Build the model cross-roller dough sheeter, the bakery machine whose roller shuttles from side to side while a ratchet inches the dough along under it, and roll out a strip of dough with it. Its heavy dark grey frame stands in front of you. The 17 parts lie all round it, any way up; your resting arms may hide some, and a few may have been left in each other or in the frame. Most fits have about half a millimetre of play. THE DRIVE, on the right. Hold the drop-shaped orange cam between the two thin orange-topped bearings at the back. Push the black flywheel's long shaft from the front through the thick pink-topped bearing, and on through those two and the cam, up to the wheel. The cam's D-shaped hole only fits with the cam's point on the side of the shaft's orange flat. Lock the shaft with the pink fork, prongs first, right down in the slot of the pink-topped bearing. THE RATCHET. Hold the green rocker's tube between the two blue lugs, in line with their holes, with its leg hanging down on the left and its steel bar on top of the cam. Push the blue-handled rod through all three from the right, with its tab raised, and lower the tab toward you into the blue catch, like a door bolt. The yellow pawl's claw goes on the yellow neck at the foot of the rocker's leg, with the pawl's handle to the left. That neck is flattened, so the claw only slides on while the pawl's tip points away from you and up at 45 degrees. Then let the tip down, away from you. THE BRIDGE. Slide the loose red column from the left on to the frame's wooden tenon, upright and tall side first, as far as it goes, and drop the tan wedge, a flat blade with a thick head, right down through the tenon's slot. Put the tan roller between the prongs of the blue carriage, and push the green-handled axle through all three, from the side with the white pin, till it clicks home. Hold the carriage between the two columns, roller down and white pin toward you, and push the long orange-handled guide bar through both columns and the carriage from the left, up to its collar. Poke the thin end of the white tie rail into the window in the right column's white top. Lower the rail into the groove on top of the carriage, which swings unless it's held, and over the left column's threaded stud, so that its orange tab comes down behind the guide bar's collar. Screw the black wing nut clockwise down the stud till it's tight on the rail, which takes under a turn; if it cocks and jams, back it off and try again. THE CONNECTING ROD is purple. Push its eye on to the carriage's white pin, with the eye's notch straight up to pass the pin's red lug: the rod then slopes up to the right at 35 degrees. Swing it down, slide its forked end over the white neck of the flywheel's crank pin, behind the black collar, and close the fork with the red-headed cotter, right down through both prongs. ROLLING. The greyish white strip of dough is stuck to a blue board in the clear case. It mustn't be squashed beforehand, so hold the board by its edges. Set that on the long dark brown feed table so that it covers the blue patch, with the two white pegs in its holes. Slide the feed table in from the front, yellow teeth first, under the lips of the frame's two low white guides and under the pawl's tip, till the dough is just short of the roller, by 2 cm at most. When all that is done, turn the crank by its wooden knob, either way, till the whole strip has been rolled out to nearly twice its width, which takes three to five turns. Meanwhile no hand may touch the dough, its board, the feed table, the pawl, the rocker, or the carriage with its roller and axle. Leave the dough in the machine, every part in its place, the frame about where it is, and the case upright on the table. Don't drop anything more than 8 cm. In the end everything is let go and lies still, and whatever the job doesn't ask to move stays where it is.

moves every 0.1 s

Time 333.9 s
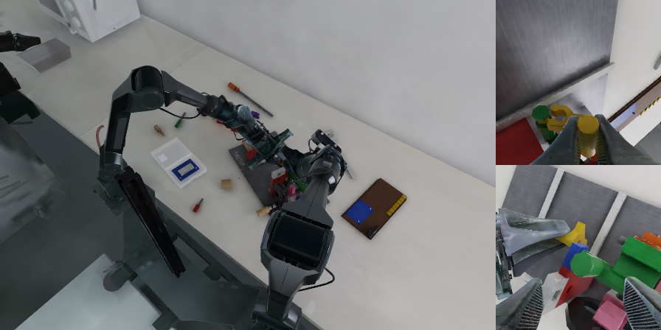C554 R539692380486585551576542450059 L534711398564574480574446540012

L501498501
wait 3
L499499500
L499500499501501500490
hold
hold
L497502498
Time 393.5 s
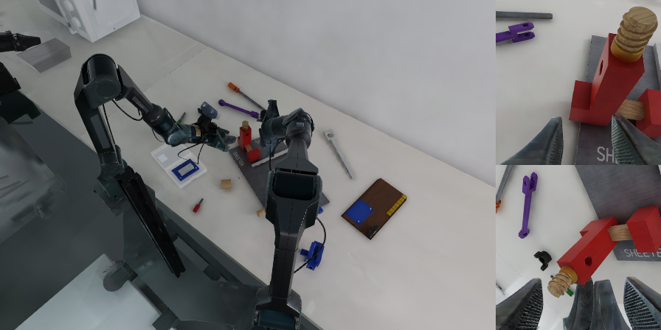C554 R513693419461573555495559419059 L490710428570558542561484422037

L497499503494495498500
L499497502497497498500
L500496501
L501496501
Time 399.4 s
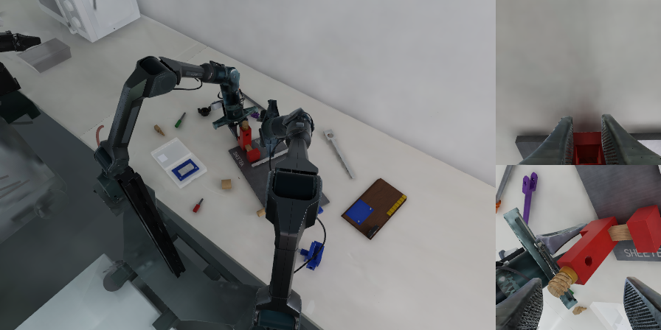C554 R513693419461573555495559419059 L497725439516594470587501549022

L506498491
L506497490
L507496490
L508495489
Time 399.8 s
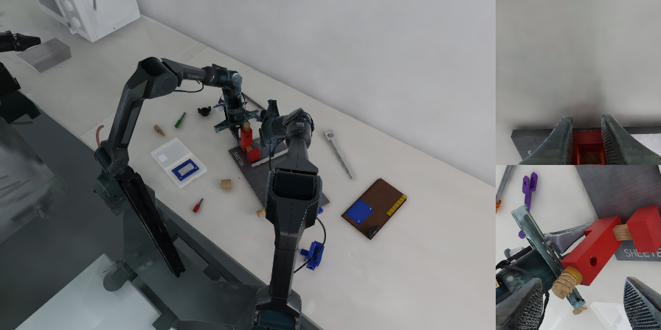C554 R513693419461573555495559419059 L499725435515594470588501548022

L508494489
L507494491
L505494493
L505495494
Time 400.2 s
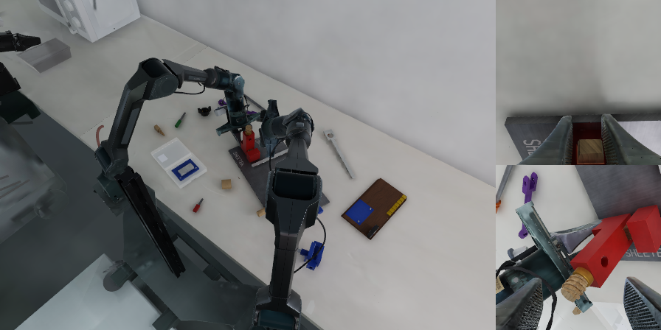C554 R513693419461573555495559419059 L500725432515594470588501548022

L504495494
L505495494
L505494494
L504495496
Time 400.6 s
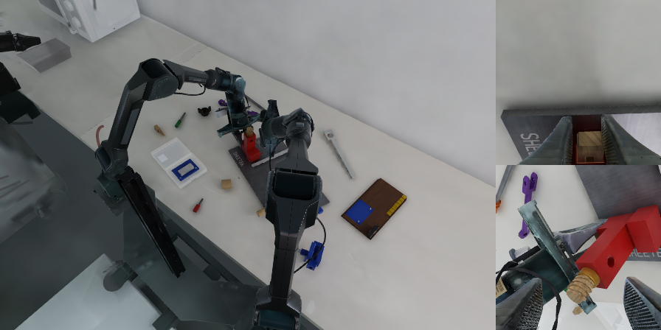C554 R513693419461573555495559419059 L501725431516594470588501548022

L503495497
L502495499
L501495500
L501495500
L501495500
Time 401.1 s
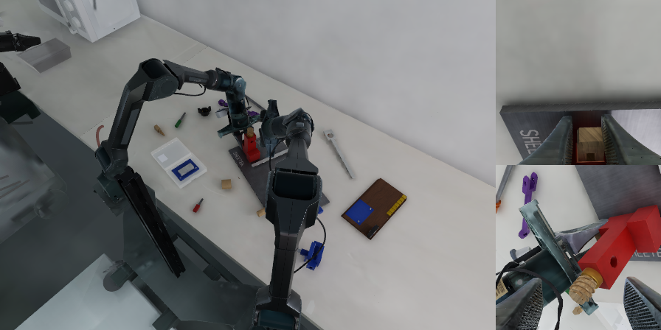C554 R513693419461573555495559419059 L502725430516594470587501548022

L501496500
L501497500
hold
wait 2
L498493504
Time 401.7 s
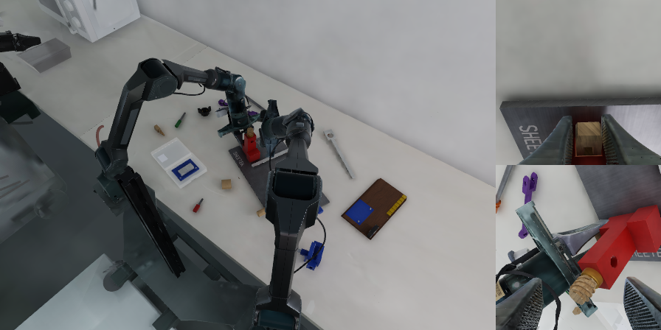C554 R513693419461573555495559419059 L502724430516594470587500549022

L495486509
L492476513
L489470517
L476477520500499502500
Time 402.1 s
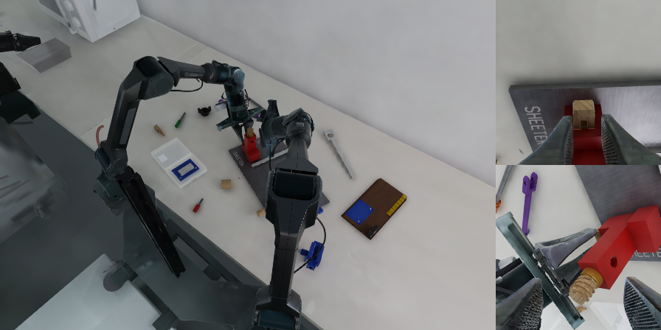C554 R513693419461573555495559419059 L501717432518594470587499549022

L464488520500499503500
L459497518499499504500
L469502511499500504500
L472503508499501503500
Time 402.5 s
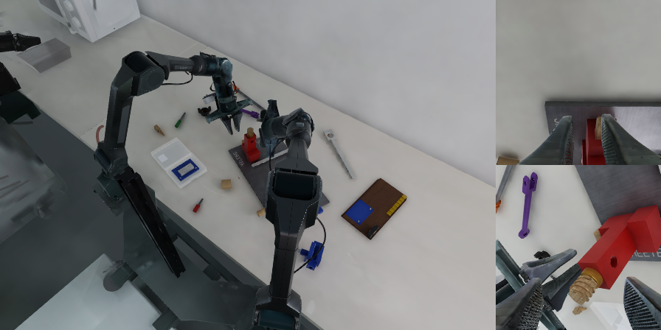C554 R513693419461573555495559419059 L492714437517594470585501552022

L474502506499501503500
L474502506
L476503507
L479503506
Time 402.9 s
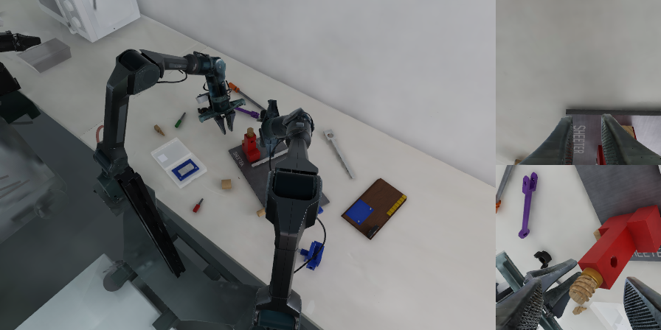C554 R513693419461573555495559419059 L486715438516594469585503552022

L482503505
L484502505500501502500
L486502506
L486502506
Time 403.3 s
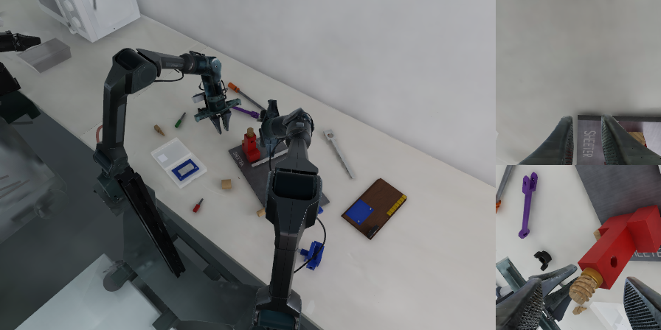C554 R513693419461573555495559419059 L482715438515594468585504552022

L486503505
L488502505
L491502505
L493502505
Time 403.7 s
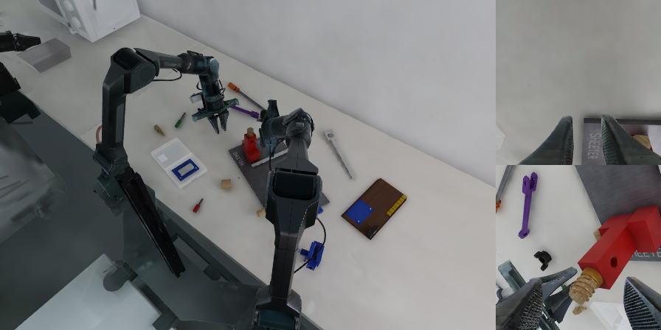C554 R513693419461573555495559419059 L481715438515594468585504552022

L494502504
L494502504
L494502504
L495501503
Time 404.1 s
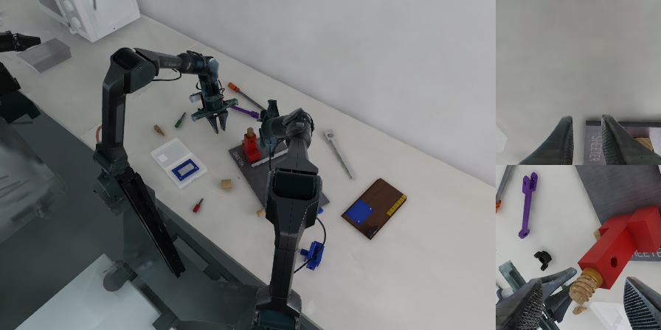C554 R513693419461573555495559419059 L480715439514594468585504552022

L497501502
hold
hold
hold
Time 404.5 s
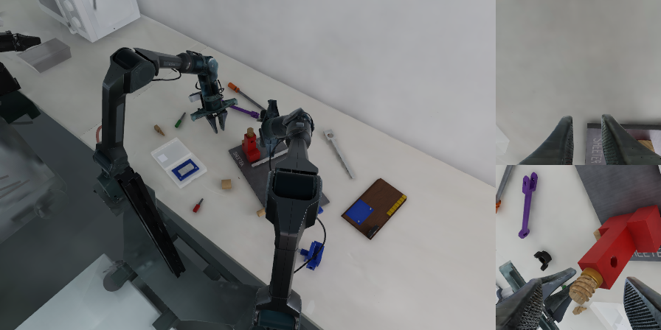C554 R513693419461573555495559419059 L479715439514594469586505551022

L485501502498499501514
L470501504498498501514
L459501506498497501507
L471500504
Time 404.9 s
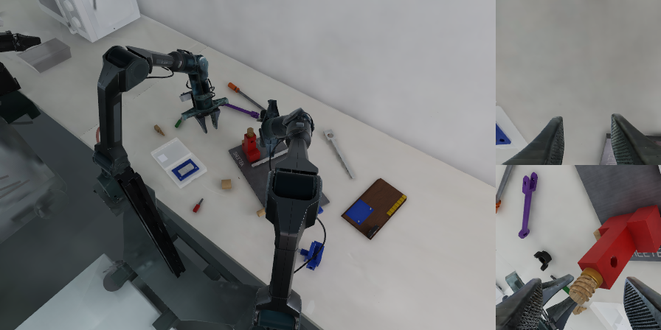C554 R513693419461573555495559419059 L470716441514593467584506554035

L472499505499498500500
L468499506500498499500
L461498507500497499500
L472499506
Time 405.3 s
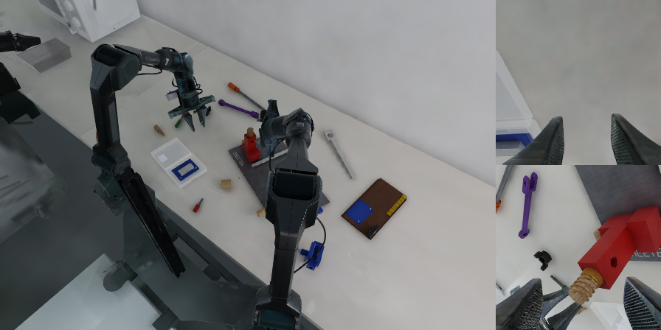C554 R513693419461573555495559419059 L459715443516593467582506557035

L473498508501497499500
L469497510501497499500
L462497512501496498500
L472498509501497499500
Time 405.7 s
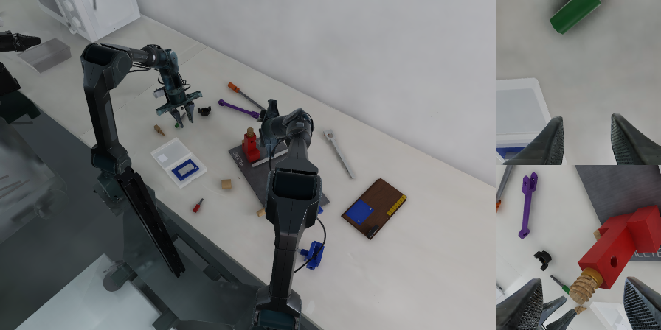C554 R513693419461573555495559419059 L448714446519593469579504561035

L472498508501496499500
L469497509501495499500
L462496511502494499500
L473497507501496499500
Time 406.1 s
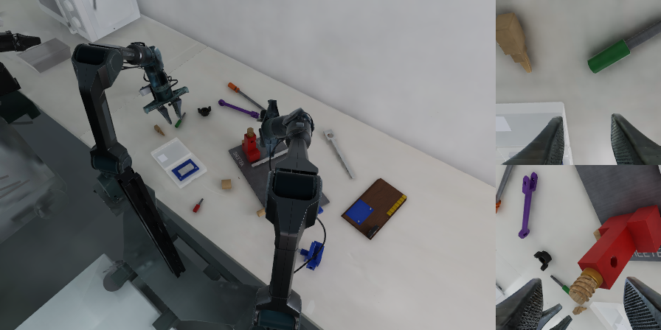C554 R513693419461573555495559419059 L438713450522594472575502566035

L472498505500496500500
L471498504500496500500
L469498504500495500500
L472498503500496500500
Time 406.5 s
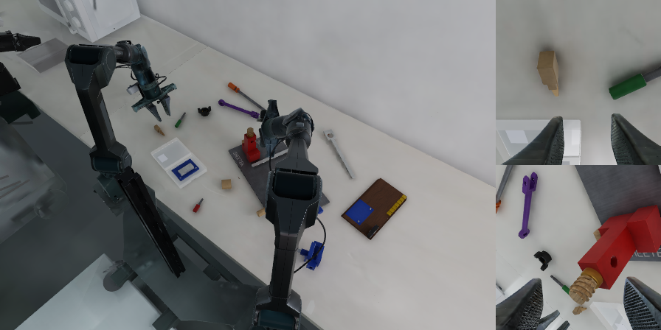C554 R513693419461573555495559419059 L428713453523594475572501570035

L483499501
L487499499499498499500
L487499499
L488499498499498500500
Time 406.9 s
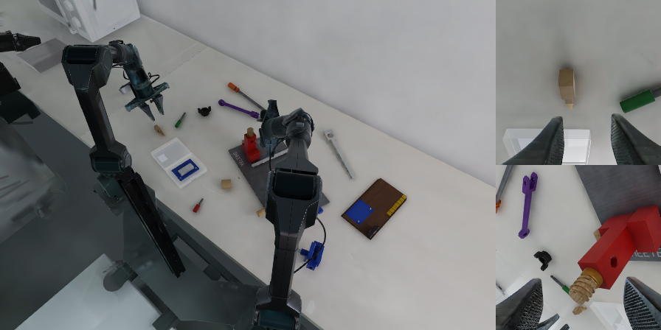C554 R513693419461573555495559419059 L423713453524594476570500572035

L489499498
L491499498499498500500
L491499498
L492500498
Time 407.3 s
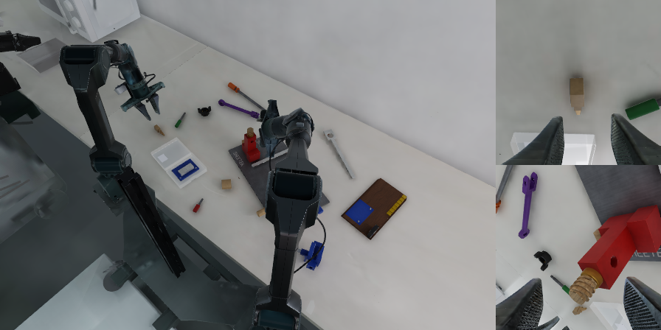C554 R513693419461573555495559419059 L420713454524594477568500573036

L492500498499499500500
L495500498
L497499498
L499499498
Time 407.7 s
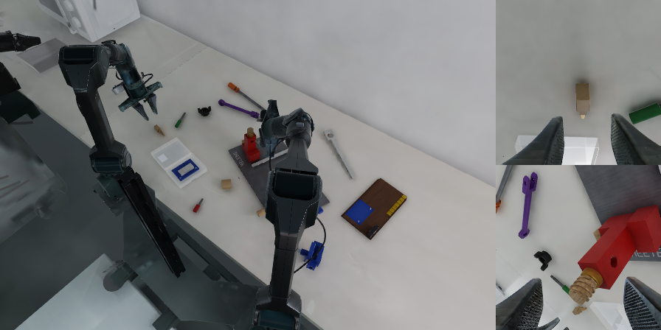C554 R513693419461573555495559419059 L418713454524594478567500574036

L500499498
L501499497
L501499497
L500499498
L500500498
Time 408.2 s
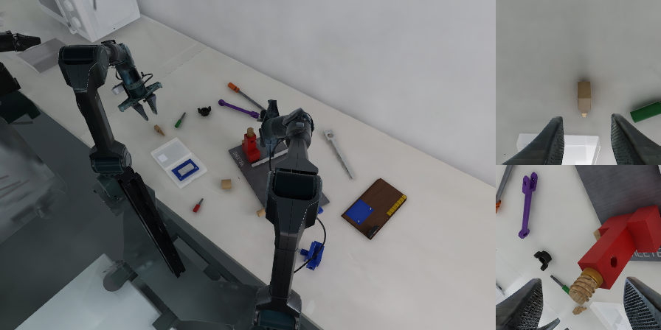C554 R513693419461573555495559419059 L418712453525594477567500574036

hold
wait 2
L503510499
L505519497
L505517498
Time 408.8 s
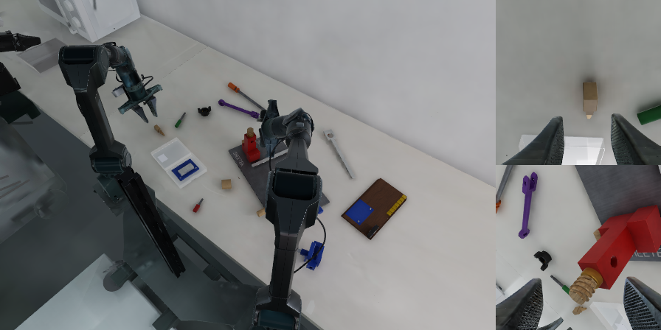C554 R513693419461573555495559419059 L418715452524594476567502574036

L506519500
L508519501
L508519501
L508518501
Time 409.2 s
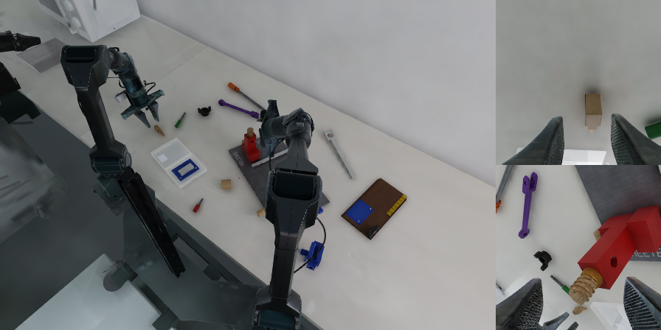C554 R513693419461573555495559419059 L419720451524594476567502574036

L507515501
L507514501
L506513501
L506513501
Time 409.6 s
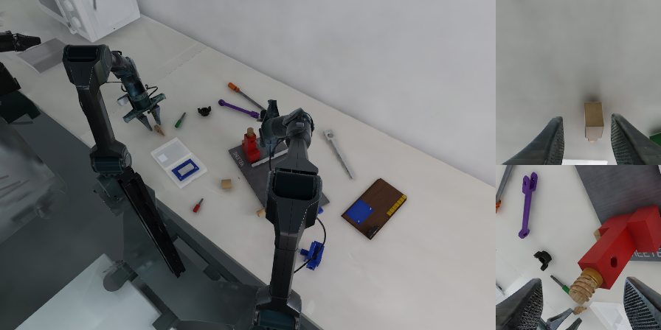C554 R513693419461573555495559419059 L420723450524594476567501574036

L506512500
L506510501
L505507502
L505506502
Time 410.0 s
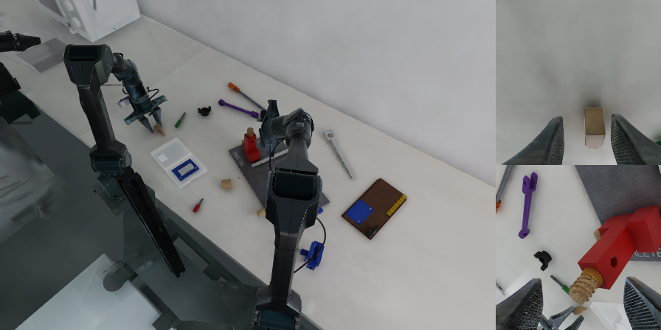C554 R513693419461573555495559419059 L420725450524594476567501574036

L504505502
L504505502
L504504502
L504504502
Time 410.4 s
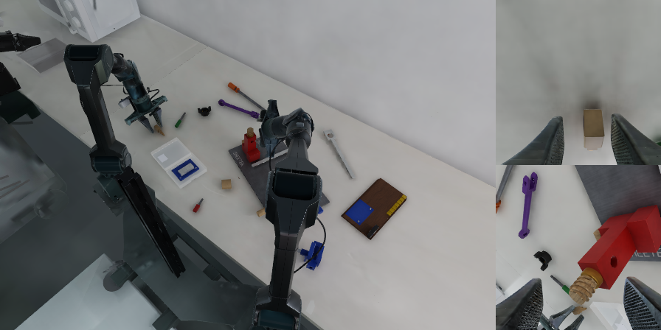C554 R513693419461573555495559419059 L420725450524594477567501574036

L503503502
L502502501
hold
hold
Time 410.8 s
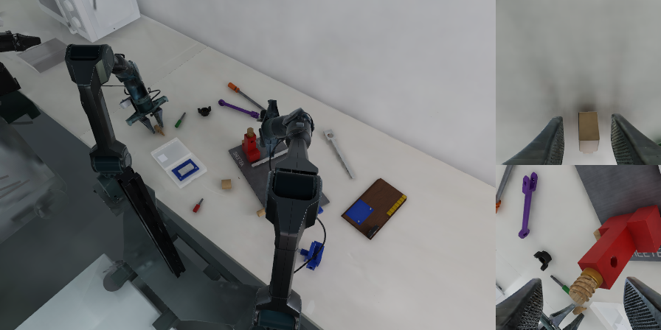C554 R513693419461573555495559419059 L421726450524594477567501574036

hold
hold
L500500500499499500464
L500500500499499500464
L500500500499499500479
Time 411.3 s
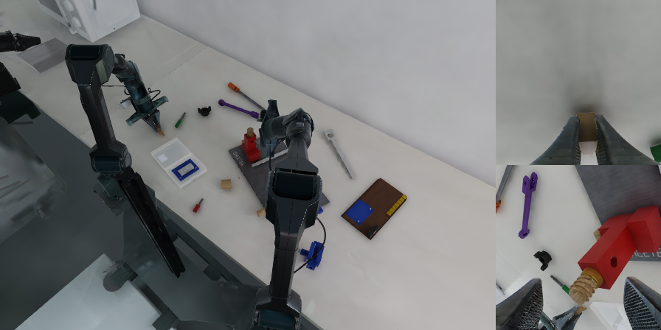C554 R513693419461573555495559419059 L421726450525594477567501574012

L500499500500500500488
L500499500500500500488
L500500500500500500488
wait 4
R505504499499494500500 L500489500
R510507499499488499500 L500478500
R515510499499481499500 L507473501503504500490
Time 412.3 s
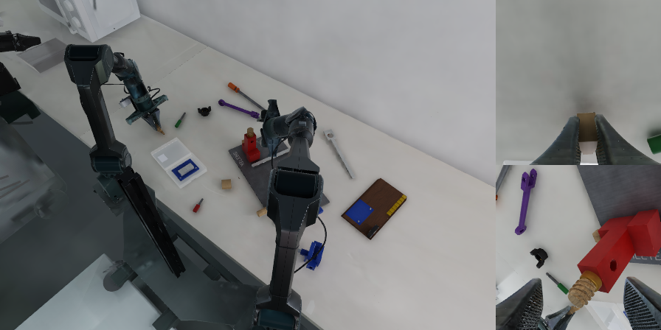C554 R515694419458574552502559419059 L422723450525594476567501574012

R519512498499478500500 L514474502508510501490
R518510498500478500500 L523482502512515501490
R516509498501480500500 L528488501515518501490
R509505498501487500500 L530494501517520501490
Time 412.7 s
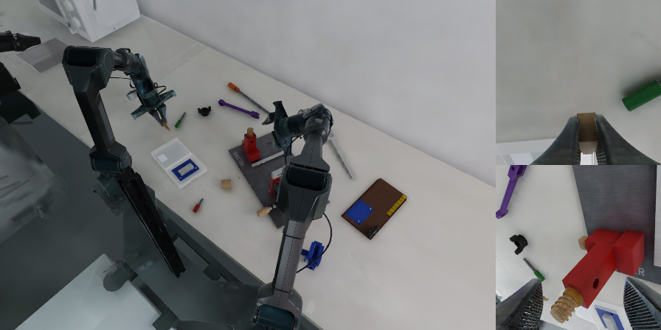C554 R520698420447574542520559422059 L430718450522596483577494563012

R505502498500493501500 L531496501518520501490
R503500498 L531497502519520500490
R502500499 L531497501519520500490
R503500499 L532497500519521499490
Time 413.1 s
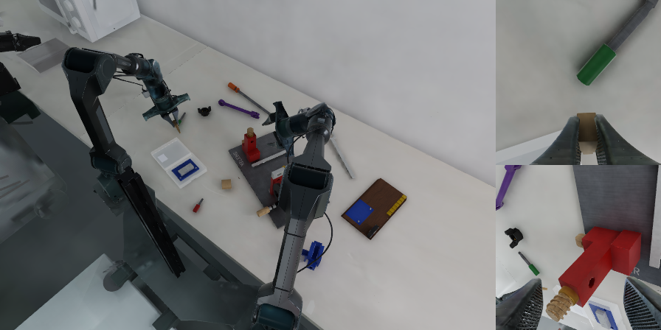C554 R520698420445573540523559423059 L441717449520598495589484543012

R503501499 L532497499520521498490
R503501499 L533497498520521497490
R502500500 L533496498520520497490
L534495497520520496490
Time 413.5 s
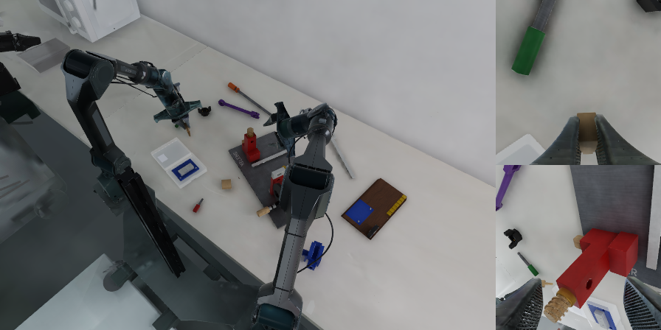C554 R521698419445573539523559422059 L452718446523597509595476517012

L534494497520519495490
L534493496520520495490
L535491495519519494490
L535489494519519494490
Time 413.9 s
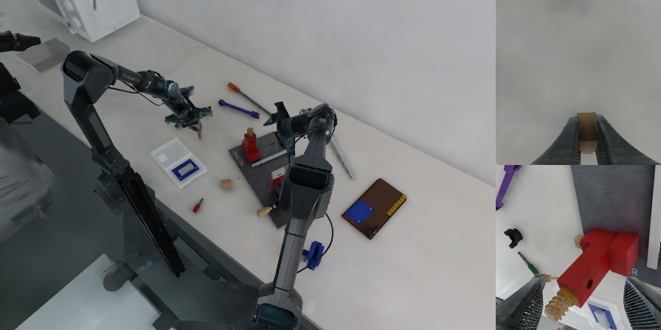C554 R521698419445573539523559422059 L462717443531593520595470491012

L535488494520519493490
L535487493520518493490
L534486493520518493490
L533484493521518493490
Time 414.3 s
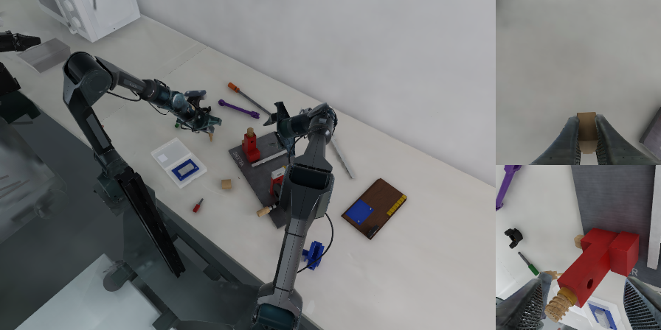C554 R521698419445573539523559423059 L474715440542586529588469465012

L533483494521518492490
L532481494521518492490
L533481494521518491490
L533480492520518492490
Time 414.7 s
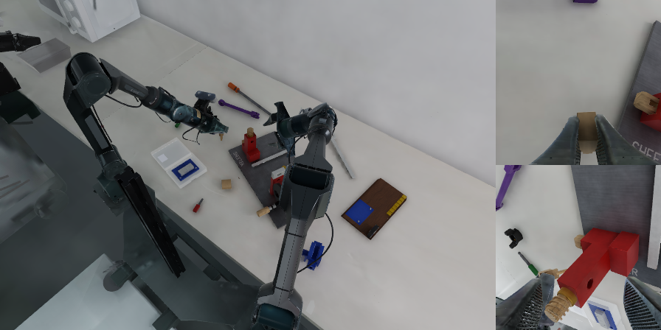C554 R521698419445573539523559423059 L484711437554576537577473443012

L534480491520518492490
L532480491521517493490
L531480492522516493490
L531480492522516493490
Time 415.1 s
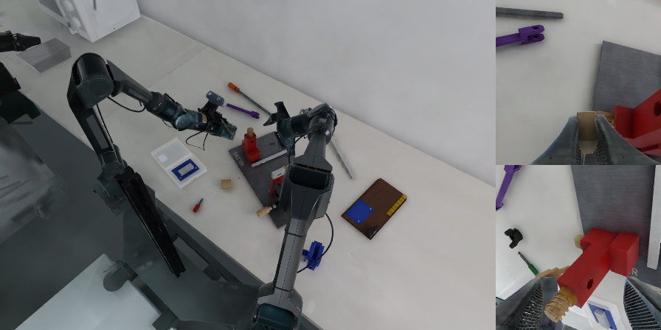C554 R521698419445573539523559423059 L494706433566564539563483424012

L529481493521514494490
L521484495516510495490
L519491496514509495490
L517496497512507495490
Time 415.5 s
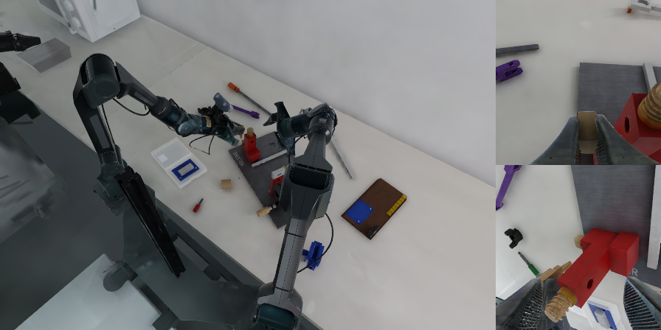C554 R521698419445573539523559423059 L500704431572556541553493415012

L514497498510506495490
L510499498507504497490
L506501499505503497490
L503503499503502498490
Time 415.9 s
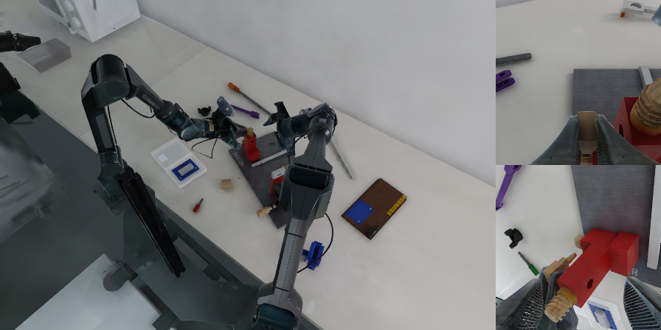C554 R521698419445573539523559423059 L503706431575553541550497413012

L502503500503502498490
L502503500502501498490
L502504501502501498490
L502501501502500497490
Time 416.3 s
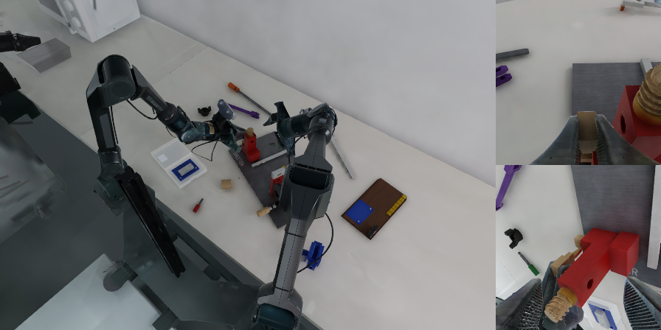C554 R521698419445573539523559422059 L503709430575553541549498413012

L502498501502501497490
L502496501501501497490
L502495500
L502495501
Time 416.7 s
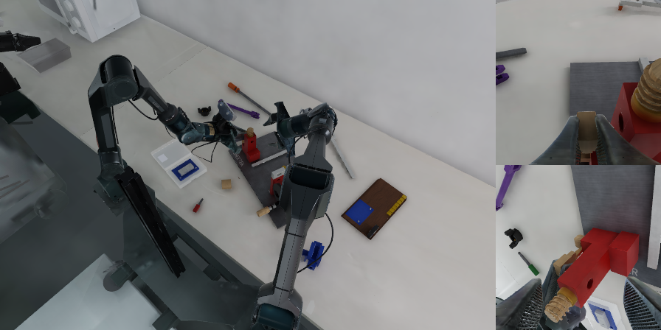C554 R521698419445573539523559422059 L503709430575552540548497412012

L501495502
L501496502
L501497502
L500498501
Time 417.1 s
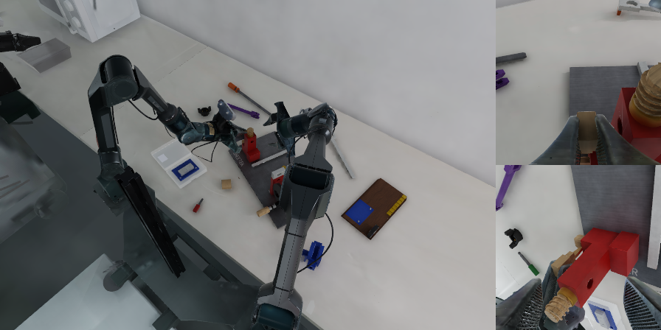C554 R521698419445573539523559422059 L503708430576551540548498412012

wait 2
L500500501501499500490
L499501501
L498501502
L498502502
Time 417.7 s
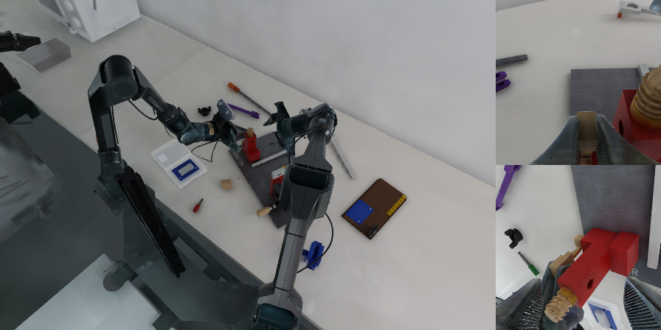C554 R521698419445573539523559422059 L503708430577550541548498412012

L499502501
L499502501
L499505501
L499507501500499502490
L498509500
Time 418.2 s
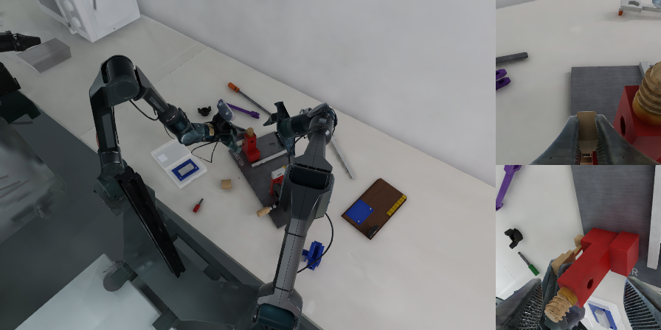C554 R521698419445573539523559422059 L503709430576550541548498413012

L498509500500499503490
L499506499
L499504499
L500506498
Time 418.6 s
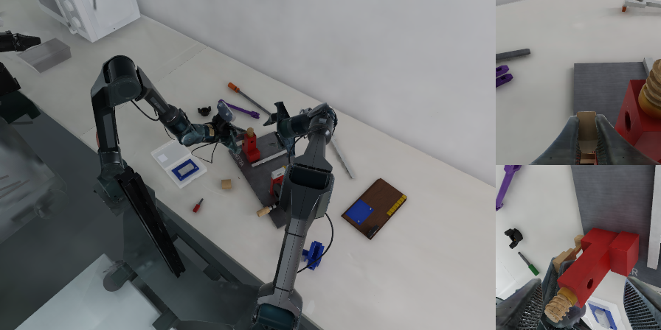C554 R521698419445573539523559422059 L503710431575551542549499413012

L500508499500501501490
L500507499
L499507499
L500507498
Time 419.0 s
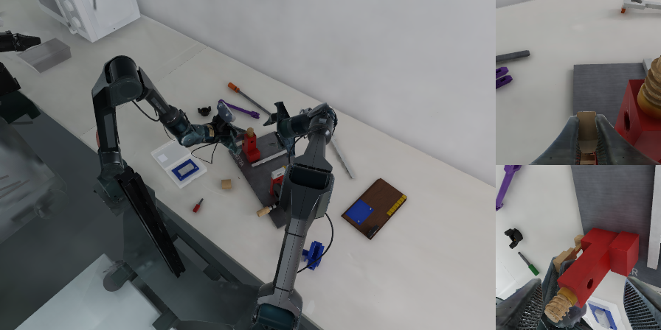C554 R521698419445573539523559422059 L503710431576550542549499413012

L500507498
L500507499
L499507499
L499507499
L500507499
L500507498
L500507498
L500507499
L499507499
L500507499
L500504499
L501502499499500501490
L501500499
L502498499
L502497499
L501495499
L501495499
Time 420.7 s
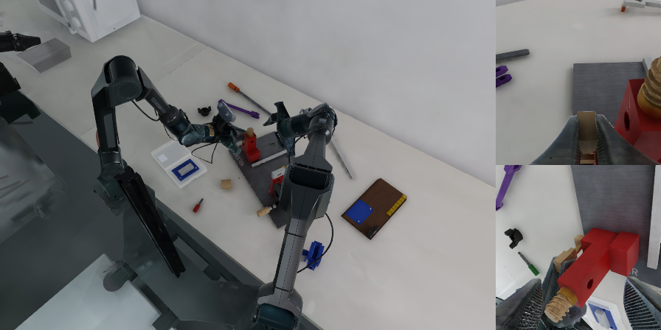C554 R521698419445573539523559422059 L503710431576550542549499413012

L501495499
L501495499
L502496499
L502496499
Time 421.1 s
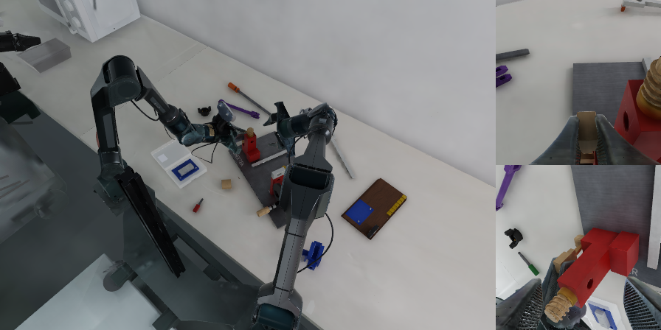C554 R521698419445573539523559422059 L503710431575551542549499413012

L502496499
L502496499
L502496499
L502497499
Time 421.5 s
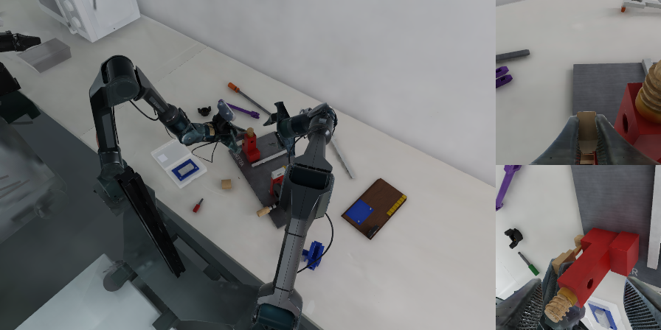C554 R521698419445573539523559422059 L503709431575551542549499413012

L501498499
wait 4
L500501500
hold
L500503500
L500504500
L500505500500501500490
L500505500
